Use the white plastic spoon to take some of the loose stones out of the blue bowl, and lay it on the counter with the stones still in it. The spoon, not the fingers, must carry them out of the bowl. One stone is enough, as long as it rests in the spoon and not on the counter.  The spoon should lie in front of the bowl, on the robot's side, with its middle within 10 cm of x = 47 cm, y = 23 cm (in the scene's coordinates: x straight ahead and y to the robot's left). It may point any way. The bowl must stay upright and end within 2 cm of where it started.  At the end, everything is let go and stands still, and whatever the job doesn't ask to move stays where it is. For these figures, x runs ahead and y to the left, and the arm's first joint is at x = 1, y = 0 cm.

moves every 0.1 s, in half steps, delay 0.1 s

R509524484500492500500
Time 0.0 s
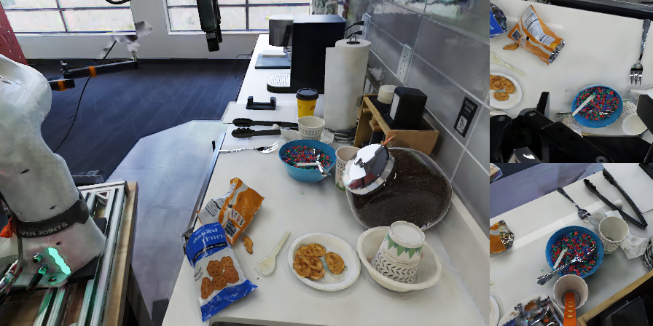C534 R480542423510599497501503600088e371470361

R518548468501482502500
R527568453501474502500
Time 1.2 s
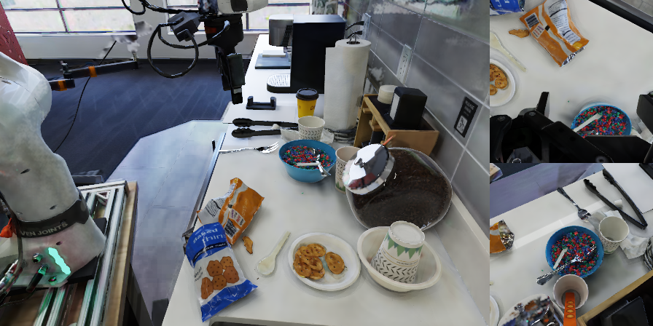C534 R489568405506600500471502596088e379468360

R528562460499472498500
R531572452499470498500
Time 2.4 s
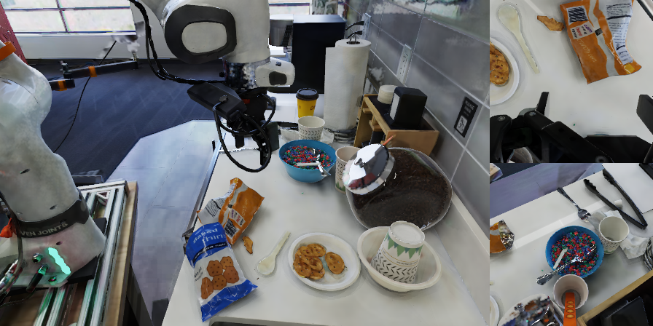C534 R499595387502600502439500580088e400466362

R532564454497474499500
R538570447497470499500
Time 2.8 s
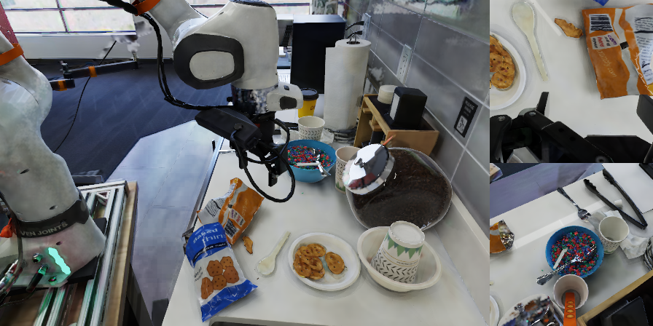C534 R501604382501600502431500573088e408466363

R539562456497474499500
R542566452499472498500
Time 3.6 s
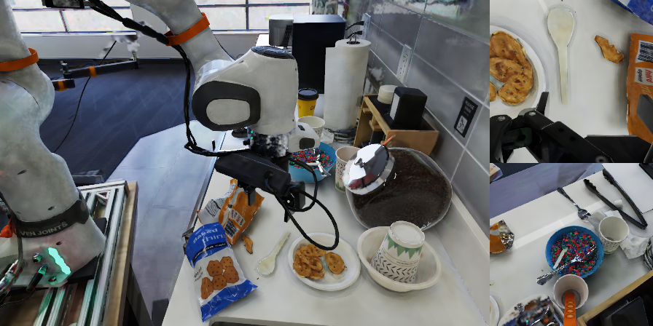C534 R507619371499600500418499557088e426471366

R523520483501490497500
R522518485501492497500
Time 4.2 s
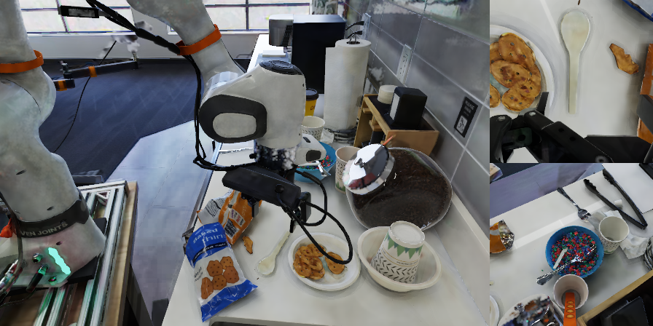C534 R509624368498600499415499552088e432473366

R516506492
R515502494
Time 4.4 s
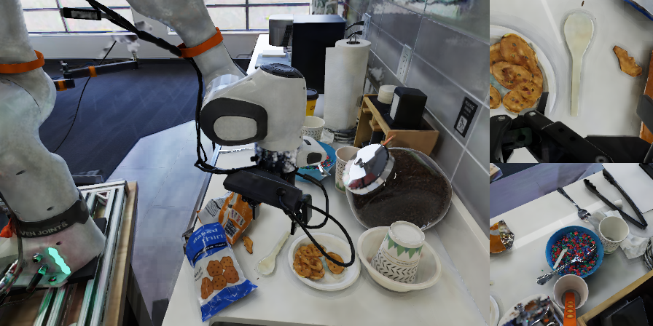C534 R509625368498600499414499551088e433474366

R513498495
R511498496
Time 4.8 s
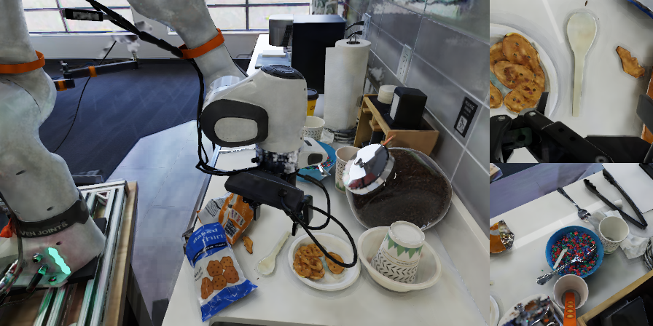C534 R510625367499600499414499551088e433474366

R506498498
hold
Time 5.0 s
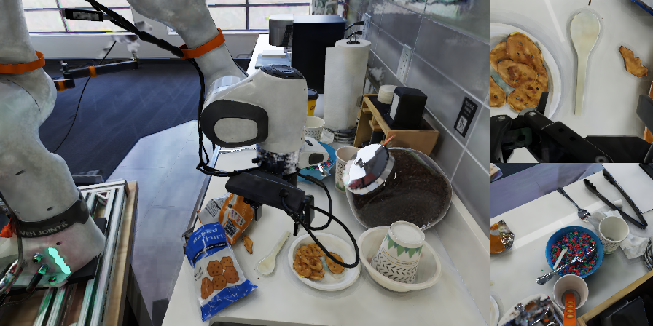C534 R511625367500600500414500550088e433474366

hold
hold
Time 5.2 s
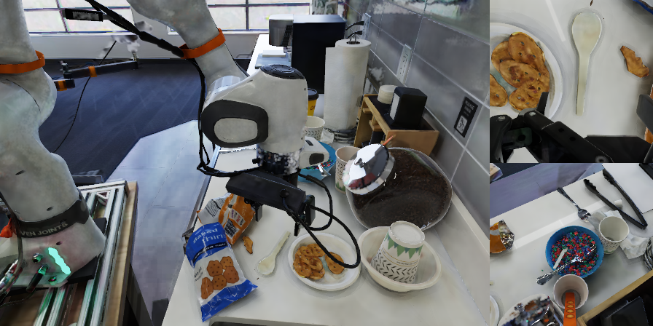C534 R511625367500600500414500550088e433474366

hold
R500508500500502500460
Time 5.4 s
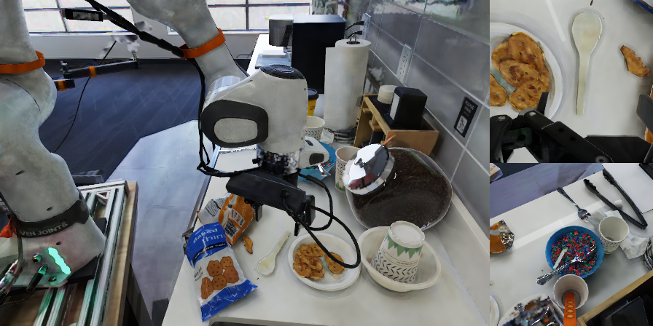C534 R511625367500600500414500550088e433474366

R502518499500502500460
R502524499500502500460
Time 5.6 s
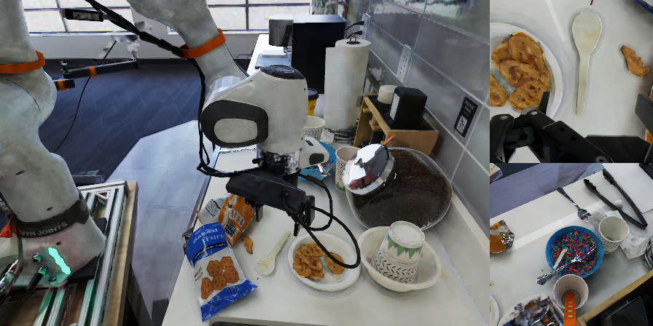C534 R511625367500600500414500551076e434474366

R502530499501502502460
R502530499501500502460
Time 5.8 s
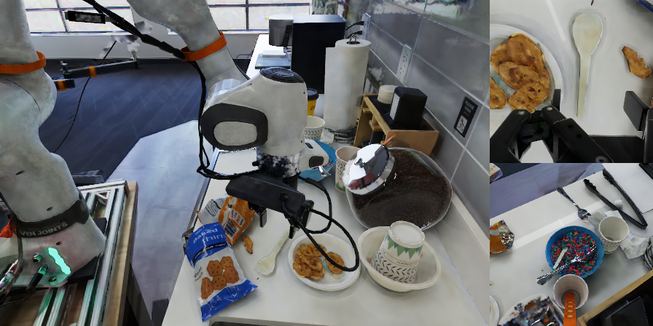C534 R511627367500600500414500551062e435475366

R504530499500500500465
R506530498500500500474
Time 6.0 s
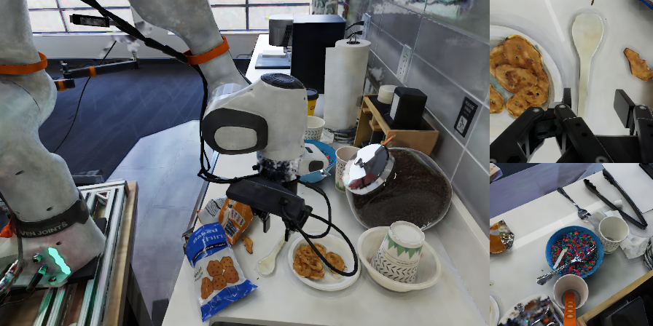C534 R511630366500600500414500551039e437476366

R504528499500502500483
R504530500500502500492
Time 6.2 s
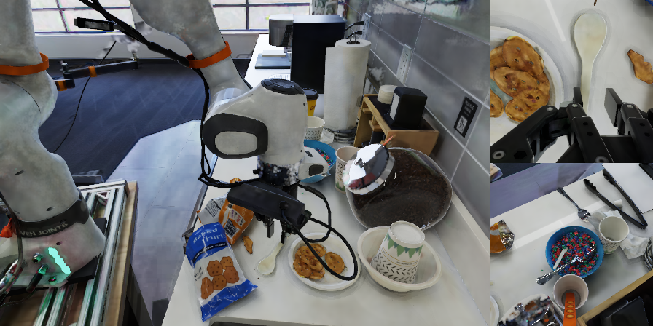C534 R511632366500600500414500551022e439477367

R503530501
R503528501
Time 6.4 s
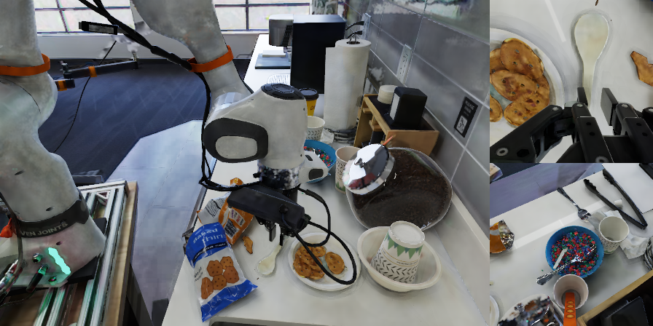C534 R511633366500600500415500552022e440478367

R503522501
R503518501
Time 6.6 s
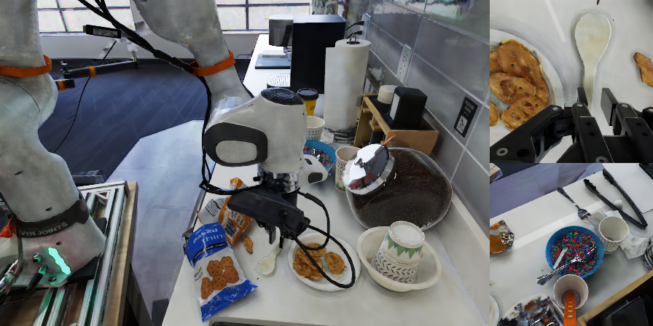C534 R511636366500600500415500552022e442479367

R503518503
R503516503
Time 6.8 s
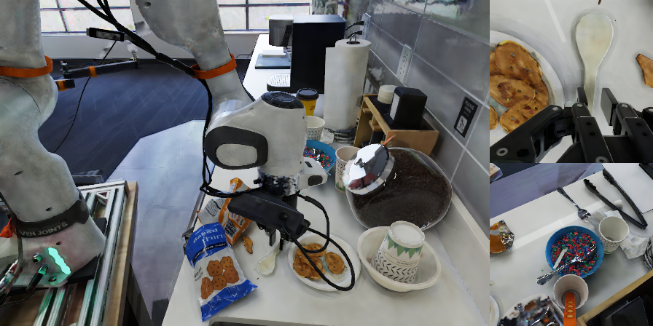C534 R511637366500600500415500552022e443480367

R501514504
R501514502
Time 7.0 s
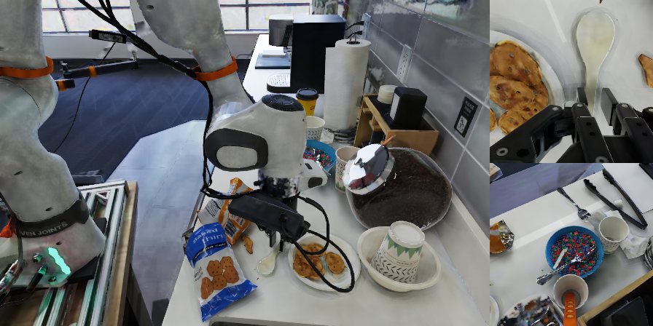C534 R511638366500600500415500552022e444481367

R501508502
R501506502
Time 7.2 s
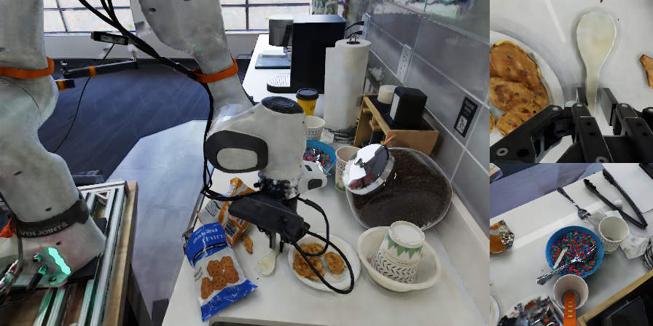C534 R511639366500600500415500552022e445481367

hold
hold
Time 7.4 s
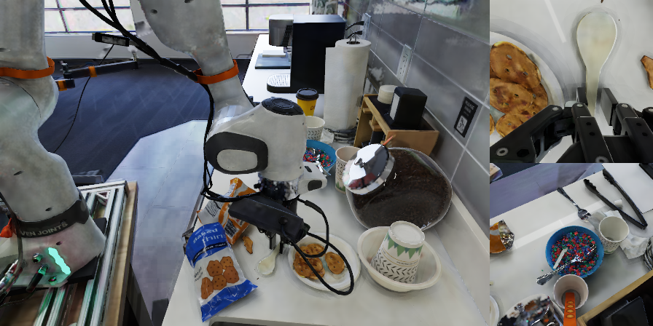C534 R511639366500600500415500552022e445481367

hold
hold
R501498502500500500478
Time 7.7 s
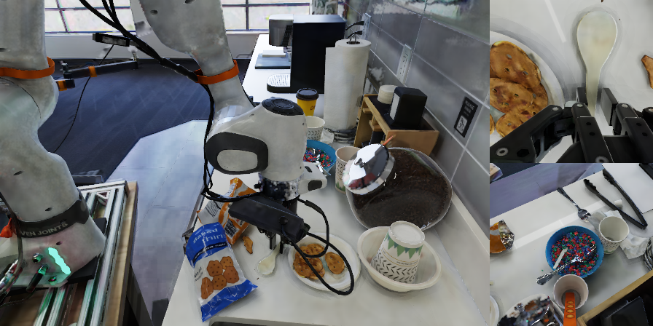C534 R511639366500600500415500552022e445482367

R500500500500500500478
R500500500500500500481
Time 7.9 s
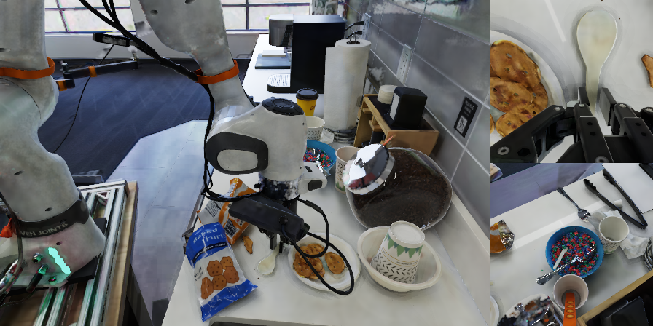C534 R511639366500600500415500552011e445482367

R500500500500500500490
R500500500500500500490
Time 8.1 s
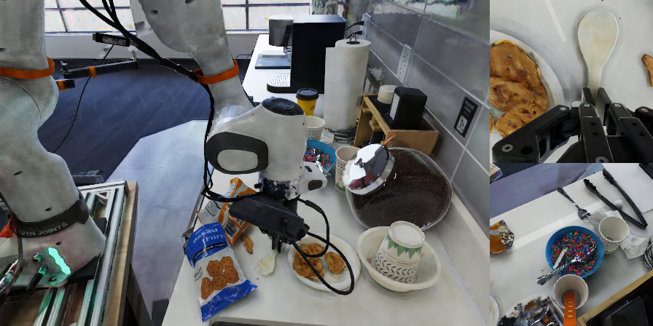C534 R511639366500600500415500552011e445482367

R500500500500500500490
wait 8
R510460522507506497490
R521420545514512493490
R528390569519520489490
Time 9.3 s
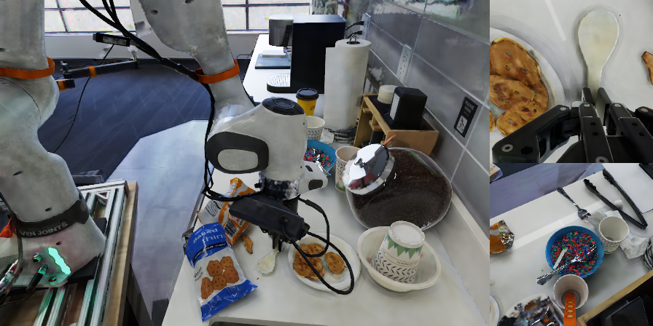C534 R513638368502600502416501554011e444481367

R527372584522522485490
R518384589521524488490
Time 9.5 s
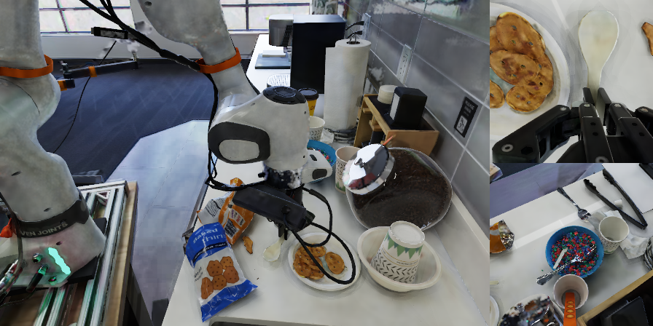C534 R518630374507599507419502559011e440478366

R510406588518526491490
R499430577515526494490
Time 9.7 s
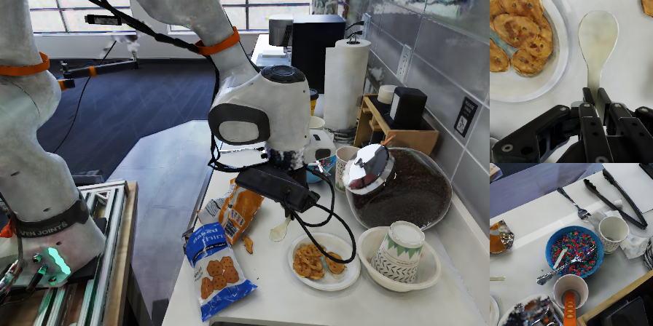C534 R521622381512599512422502563011e436475367

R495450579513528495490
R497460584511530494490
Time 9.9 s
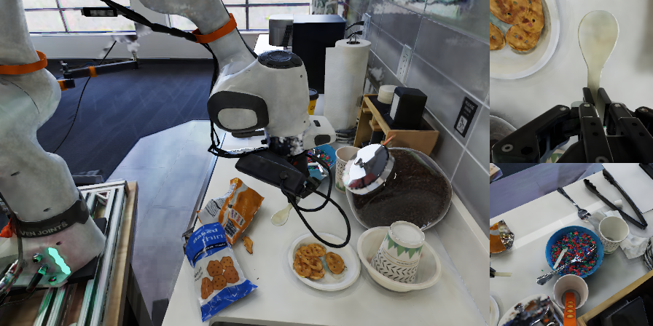C534 R523618387515598515426501567010e433474368

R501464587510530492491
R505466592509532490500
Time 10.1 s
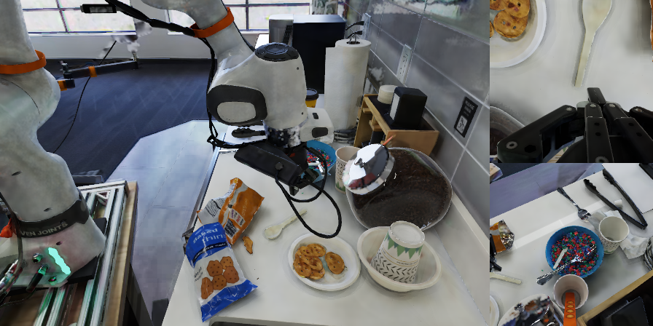C534 R524616393518597516431501572000e432474369

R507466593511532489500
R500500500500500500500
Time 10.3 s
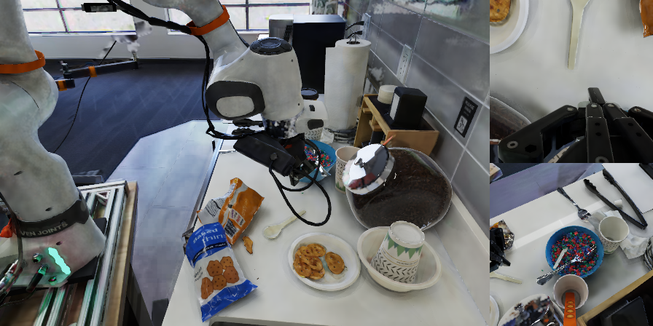C534 R525615400522596517436501577000e432474370

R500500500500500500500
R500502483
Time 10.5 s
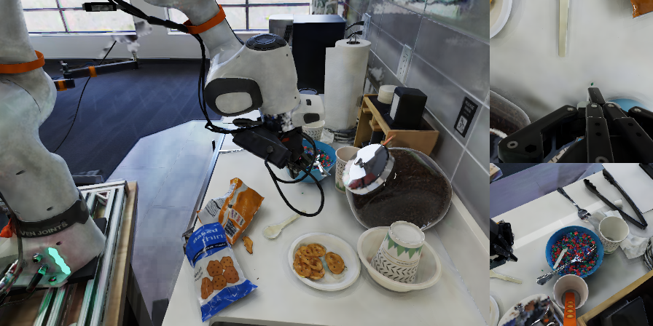C534 R525614400522596517435502576000e432474371

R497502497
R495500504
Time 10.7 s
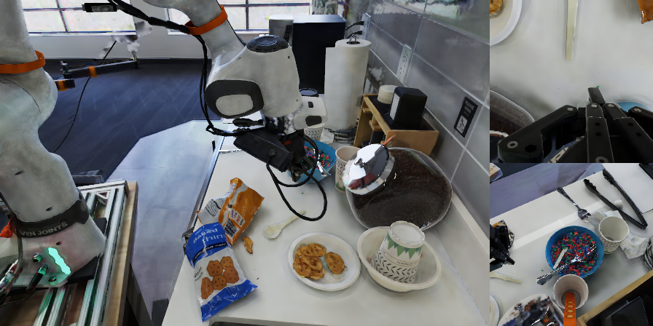C534 R526615399522596517436502577000e432474370

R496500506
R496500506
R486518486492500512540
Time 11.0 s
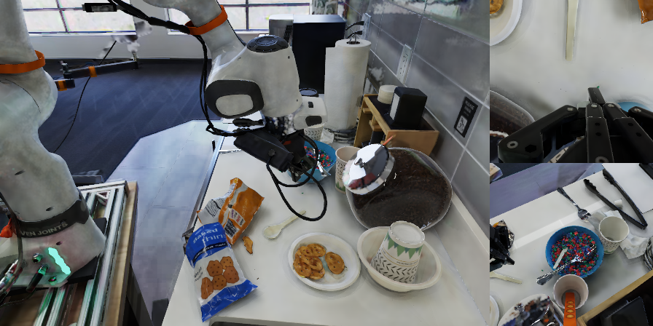C534 R526615399522596517436502577000e432474370

R479532472486502520540
R475542460482504526540
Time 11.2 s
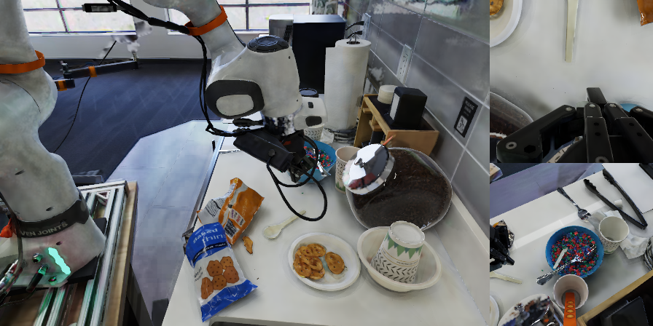C534 R524616398519597515435501576012e433474371

R484532468486504520540
R488528473488504519540
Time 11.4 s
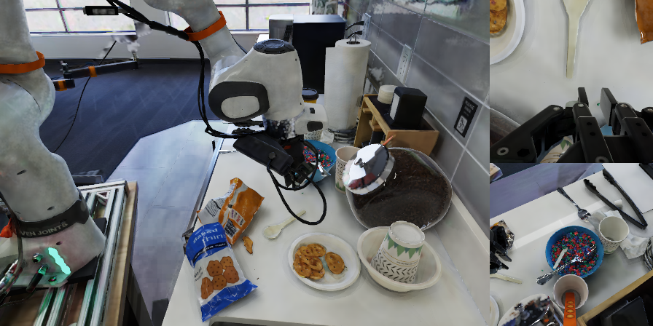C534 R522619395514598511436501576029e434475371

R489526476487504518540
R489524476487504518540
